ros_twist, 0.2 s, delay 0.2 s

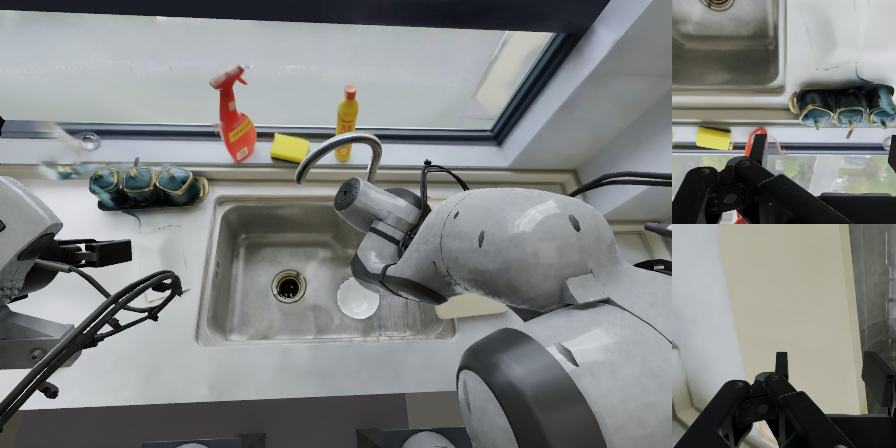R 458 -294 92, -4 -67 -74, 12 73 -67, 60. L 351 306 397, 48 -1 -88, 1 100 0, 89. Camera 151 1 867, 45 -8 -89, -4 -100 7

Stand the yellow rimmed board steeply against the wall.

right_twist: {linear: {x: 0.027, y: 0.013, z: -0.075}, angular: {x: -0.63, y: 0.03, z: 0.15}}
right_gripper: {position: 0.060}
left_twist: {linear: {x: 0.000, y: 0.000, z: 0.000}, angular: {x: 0.00, y: 0.00, z: 0.00}}
left_gripper: {position: 0.089}
